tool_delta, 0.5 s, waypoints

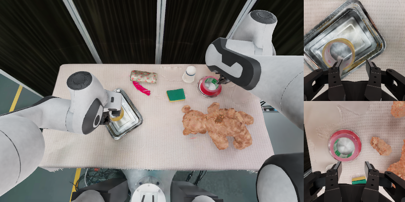R 304 661 379, 1 100 0, -5 0 -100, 45. L -202 728 217, 0 100 -1, -2 -1 -100, 45. Camera 846, -1 93 36, 100 1 0

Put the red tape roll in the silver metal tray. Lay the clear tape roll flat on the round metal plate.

R516420570499499499501 L505497503501500499499
